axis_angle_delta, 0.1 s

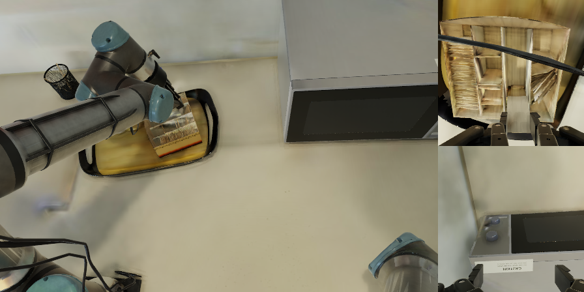R 368 -459 430, 47 0 -88, 3 100 1, 87. L 575 249 120, 13 -28 -95, 91 42 0, 32. Camera 7 0 876, 47 13 -87, 6 -99 -11

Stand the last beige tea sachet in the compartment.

right gripper: 8.7
left position: 0.0 0.0 -2.0; rotation: 0.13 0.87 -0.48 0.2; gripper: 0.0
